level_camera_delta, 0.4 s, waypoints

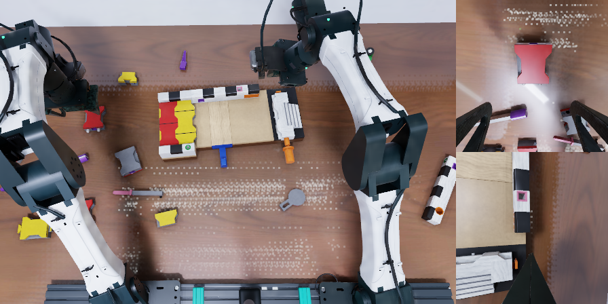R 93 681 462, -44 88 20, -8 -26 96, 0. L -385 701 377, -2 100 0, 100 2 9, 84. Camera 794, -2 93 35, 100 2 0

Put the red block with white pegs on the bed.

R500495499501500500500 L500516500501500500501
